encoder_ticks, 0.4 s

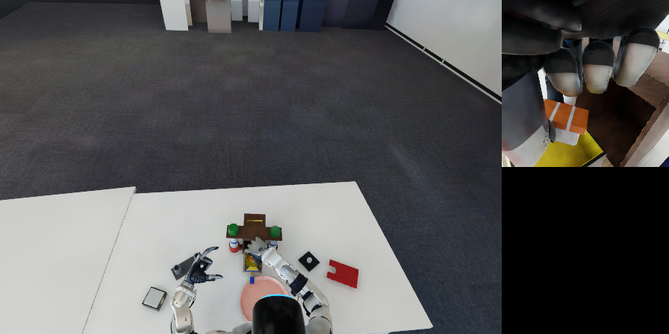R joints -41 -20 41 2 -63 1 47, 333 20 109, 5 -7 -100, -73 -69 1, 18, tips -10 -83 123, -12 -113 123, -1 -82 78, 13 -84 73, 29 -89 66. L joints 10 24 30 -38 -22 26 -40, 246 146 260, 15 -96 24, 96 20 20, 74, tips 12 42 135, 11 137 134, 20 80 82, 32 83 75, 44 86 63. Camera -127 66 1125, 68 -3 -73, -1 -100 3
1586,1819,2510,2066,1333,2057,2577,18,-10,-83,123,-12,-113,123,-1,-82,78,13,-84,73,29,-89,66,2163,2325,2394,1618,1799,2342,1591,74,12,42,135,11,137,134,20,80,82,32,83,75,44,86,63

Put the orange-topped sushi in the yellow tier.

1586,1844,2536,2107,1292,2080,2549,0,-10,-83,123,-12,-113,123,-1,-82,78,13,-84,73,29,-89,66,2163,2325,2394,1618,1799,2342,1591,77,12,43,135,11,136,134,20,80,82,32,83,74,44,86,63
